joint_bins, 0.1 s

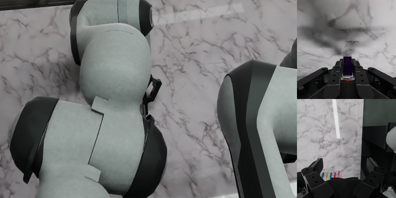R joints -28 -45 24 -154 18 109 29, 318 -223 302, -3 2 -100, -100 2 3, 85. L joints -31 58 19 -72 -26 82 -52, 505 1 36, -71 1 -70, 0 -100 -1, 17. Camera 111 25 945, 42 -5 -91, -12 -99 0

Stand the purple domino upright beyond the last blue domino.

128 128 128 128 128 128 128 254 128 128 128 128 128 128 128 0
